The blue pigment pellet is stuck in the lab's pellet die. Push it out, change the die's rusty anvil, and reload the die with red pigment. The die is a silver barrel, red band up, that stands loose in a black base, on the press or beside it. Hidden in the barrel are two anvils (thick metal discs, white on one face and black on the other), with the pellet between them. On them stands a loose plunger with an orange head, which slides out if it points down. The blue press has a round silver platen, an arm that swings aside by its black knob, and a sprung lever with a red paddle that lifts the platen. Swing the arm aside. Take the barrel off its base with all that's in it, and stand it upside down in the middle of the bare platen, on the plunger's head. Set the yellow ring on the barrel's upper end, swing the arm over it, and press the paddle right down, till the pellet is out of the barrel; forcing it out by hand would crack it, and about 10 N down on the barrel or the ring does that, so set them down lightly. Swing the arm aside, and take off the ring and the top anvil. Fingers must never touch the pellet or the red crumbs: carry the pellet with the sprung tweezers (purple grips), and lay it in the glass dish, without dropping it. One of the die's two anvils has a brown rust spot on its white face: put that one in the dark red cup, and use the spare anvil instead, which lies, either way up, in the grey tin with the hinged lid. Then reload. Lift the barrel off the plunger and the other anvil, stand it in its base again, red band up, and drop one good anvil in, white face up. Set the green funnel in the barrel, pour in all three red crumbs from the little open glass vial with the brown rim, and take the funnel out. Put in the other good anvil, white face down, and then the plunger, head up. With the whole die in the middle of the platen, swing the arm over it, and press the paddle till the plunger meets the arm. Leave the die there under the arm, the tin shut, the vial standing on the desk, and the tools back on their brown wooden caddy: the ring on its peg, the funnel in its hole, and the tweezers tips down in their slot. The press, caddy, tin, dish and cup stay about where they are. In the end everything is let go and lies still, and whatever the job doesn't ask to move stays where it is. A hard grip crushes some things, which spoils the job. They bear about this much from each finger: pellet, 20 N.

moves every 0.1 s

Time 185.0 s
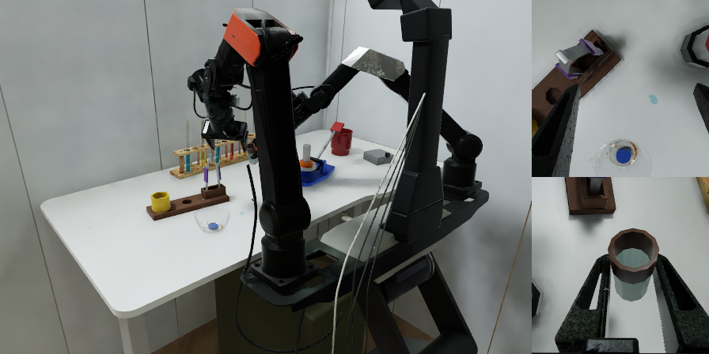C523 R486598523422562490464470588027 L476585497508582557598502483077

R490520510486511506490
R489520510485511507490
R489523507485510507490
R490526505487509506490
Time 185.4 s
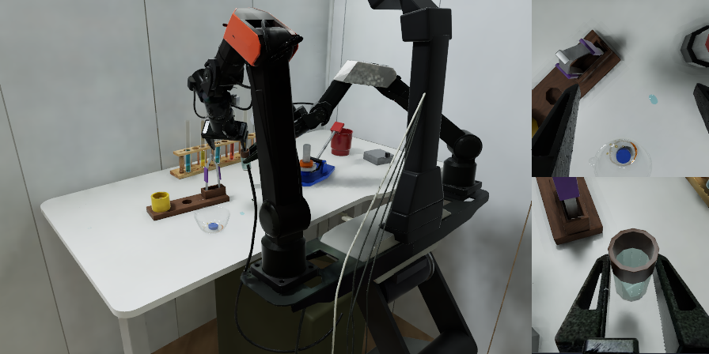C523 R481603526414550490481486597027 L476585497508582557598502483077

R494521503491506503490
R496518500494504501490
R496514499494504502490
R496513498495503502490
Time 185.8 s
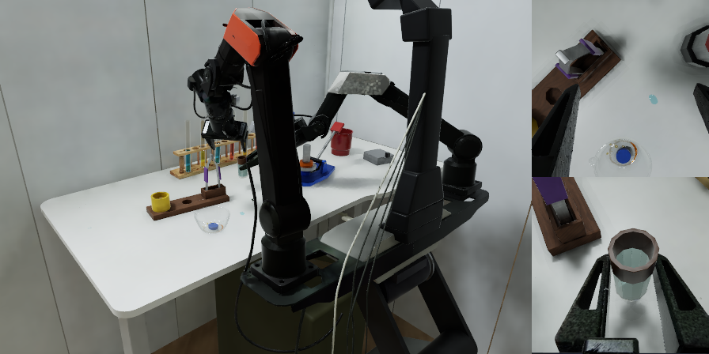C523 R479608526411546491488495599027 L476585497508582557598502483077

R497514498496502501490
R498513498496502500490
R498511498497502500490
R499510499
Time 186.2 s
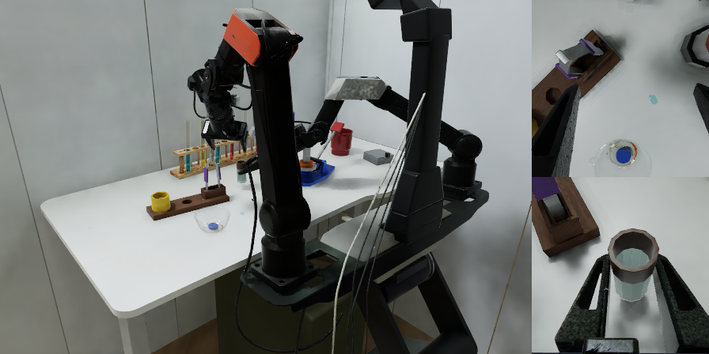C523 R478612526411545492490499600027 L476585497508582557598502483077

R499511498498501501490
R499509498
R500508498
R501504498
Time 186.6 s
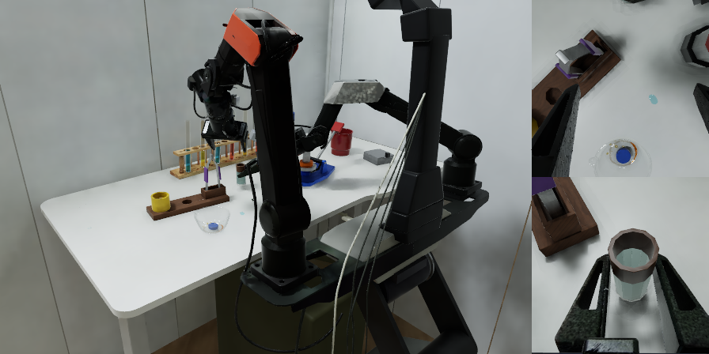C523 R478614526410543492491500600027 L476585497508582557598502483077

R500502498
R500503498
R500503498
R500502499
hold
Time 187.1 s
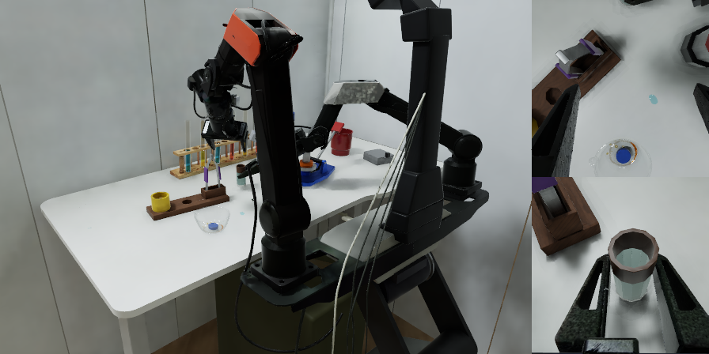C523 R478614526410544492491500600027 L476585497508582557598502483077

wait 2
R501503500
R500504499
R500506501500500501490
R500507502
R501507503
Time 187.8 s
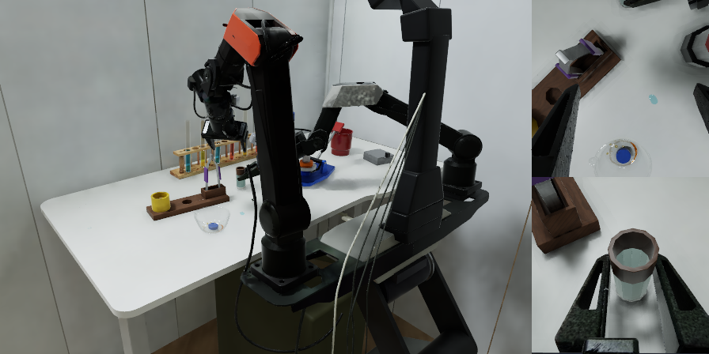C523 R478616526410543492491500600027 L476585497508582557598502483077

R501506502
R500505501
R500504501
R501504501
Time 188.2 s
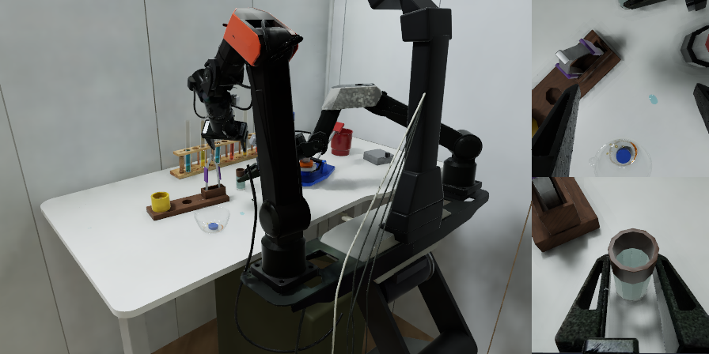C523 R478617526410542492491500600027 L476585497508582557598502483077

R501503501
R501502501
R501502502
R501503502
R501502501
R501502501
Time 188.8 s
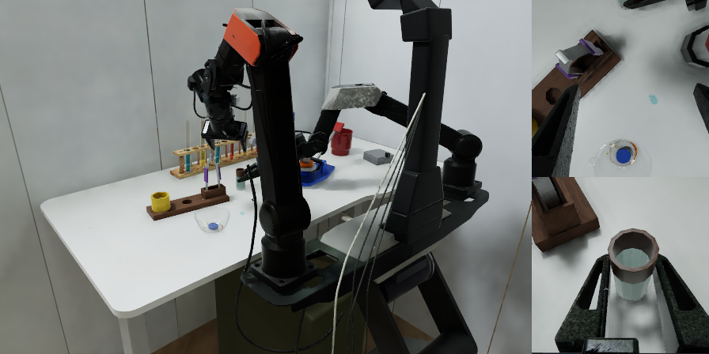C523 R478617526410542492491500600027 L476585497508582557598502483077

R501502501
R501502501
R501502501
R501502501
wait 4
R500501500500500500525 L511502502
R500501500500500500525 L522503504
R500500500500500501517 L535505505
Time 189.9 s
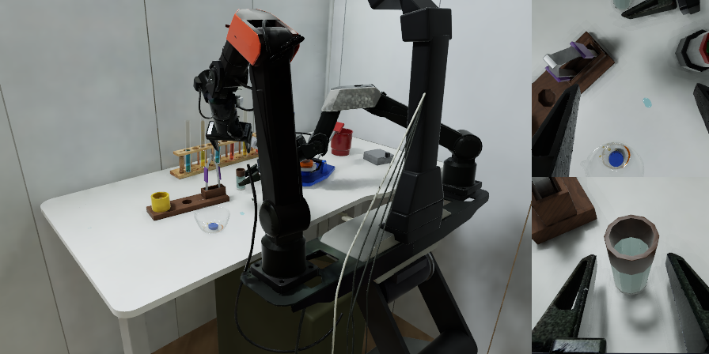C523 R479620526410543492491501600049 L479586498508582557599501485077

R498494499 L540504506
R497493499 L534503504501503499500
R502488499 L535503504501503499500
R506482500 L537504505
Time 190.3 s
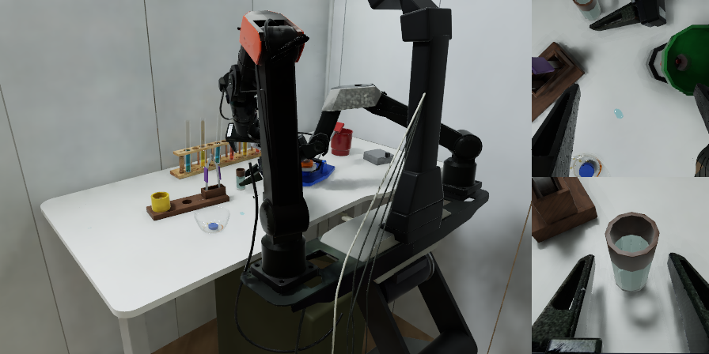C523 R480619526410543492491501600051 L492588501508582557599501485077

R506481501 L534504504
R512477503500503502500 L531504503500503500500
R520476505500505500500 L529505503
R528478506499510499460 L521504502
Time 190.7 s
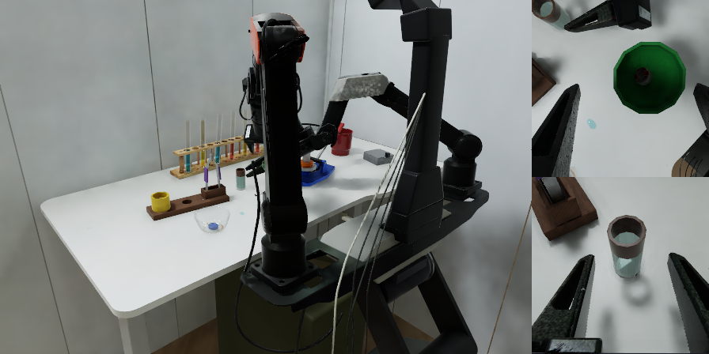C523 R486611528410544497497501600044 L502589502509582557599501484077

R532479506498514500460 L510503500
R536486502497515498463 L502501499
R538491499497516497481
R525493498499510499500
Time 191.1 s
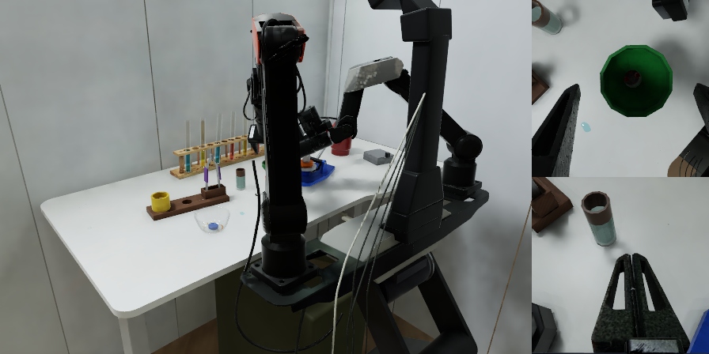C523 R498607531413546515519504598000 L504589502510582557598501482077

R525494497499510499500
R532495500498515498500
R525495497499510499500
R524494497499510500500
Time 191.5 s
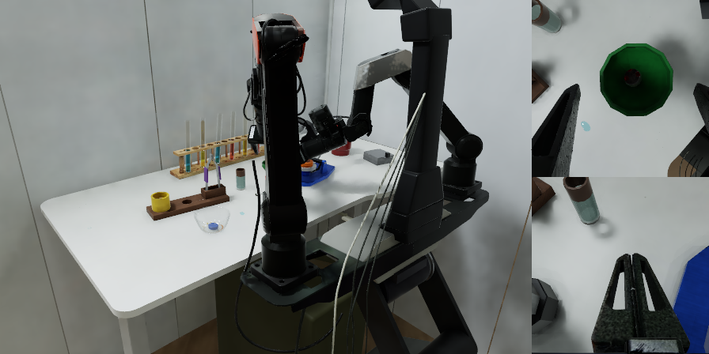C523 R508606531417549528534504594000 L504590502510582557598501482077

R531497501499515499500
R525497498499510498500
R525498498499510499500
R532499504500515499500
